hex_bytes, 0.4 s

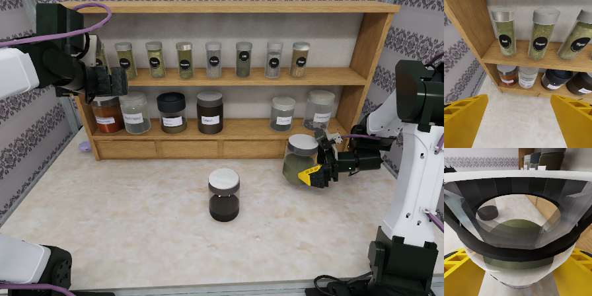R 224 450 567, -95 25 17, 18 1 98, 79. L -296 223 590, -12 48 87, 99 1 14, 92. Camera 530, 0 57 82, 100 0 0

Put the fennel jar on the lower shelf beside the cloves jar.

88A91482E67B80E82E983800800800800800800000
